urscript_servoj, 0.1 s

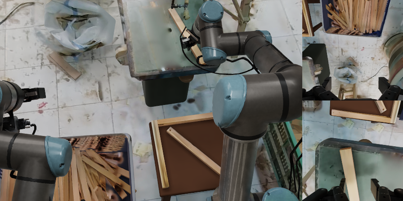R joints 86 -64 100 -141 -87 -10, 675 -212 74, 25 3 -97, -10 99 0, 50. L joints 73 -127 112 -102 -82 -15, 366 367 411, 47 0 -88, 0 100 0, 87. Camera -167 101 1347, 44 -7 -89, -16 -99 0
servoj([1.4927, -1.1099, 1.7517, -2.4665, -1.5260, -0.1724]) # right
rq_move(110) # right
servoj([1.2734, -2.2143, 1.9546, -1.7774, -1.4376, -0.2635]) # left
rq_move(1) # left

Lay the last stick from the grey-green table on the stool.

servoj([1.4678, -1.0175, 1.6447, -2.4398, -1.4795, -0.3551]) # right
rq_move(111) # right
